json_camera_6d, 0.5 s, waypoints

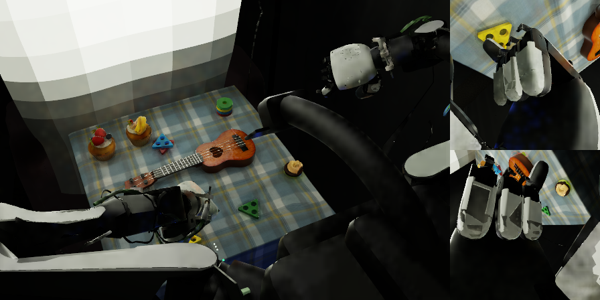R 283 -138 1099, -1 68 73, 100 3 -2, 58, tips 40 116 72, 44 37 85, 26 79 3, 39 82 -12, 57 74 -22. L -99 194 934, -16 89 42, 37 -34 86, 38, tips 23 -104 81, 23 -44 87, 19 -76 14, 35 -75 4, 52 -75 -7. Camera 857, 0 -69 -73
{"right": {"position": [0.283, -0.138, 1.099], "rotation": [0.031, -0.729, 0.684, 1.000, 0.026, -0.017], "gripper": 0.058, "thumb": [0.040, 0.116, 0.072], "index": [0.044, 0.037, 0.085], "middle": [0.026, 0.079, 0.003], "ring": [0.039, 0.082, -0.012], "little": [0.057, 0.074, -0.022]}, "left": {"position": [-0.099, 0.194, 0.934], "rotation": [-0.914, -0.297, 0.276, 0.371, -0.339, 0.865], "gripper": 0.038, "thumb": [0.023, -0.104, 0.081], "index": [0.023, -0.044, 0.087], "middle": [0.019, -0.076, 0.014], "ring": [0.035, -0.075, 0.004], "little": [0.052, -0.075, -0.007]}}

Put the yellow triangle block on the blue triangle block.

{"right": {"position": [0.283, -0.138, 1.099], "rotation": [0.032, -0.730, 0.683, 0.999, 0.027, -0.017], "gripper": 0.061, "thumb": [0.040, 0.116, 0.072], "index": [0.044, 0.037, 0.085], "middle": [0.026, 0.079, 0.003], "ring": [0.039, 0.082, -0.012], "little": [0.057, 0.074, -0.022]}, "left": {"position": [-0.099, 0.200, 0.950], "rotation": [-0.916, -0.297, 0.271, 0.367, -0.342, 0.865], "gripper": 0.039, "thumb": [0.023, -0.104, 0.081], "index": [0.024, -0.045, 0.087], "middle": [0.019, -0.076, 0.014], "ring": [0.035, -0.075, 0.004], "little": [0.052, -0.075, -0.007]}}
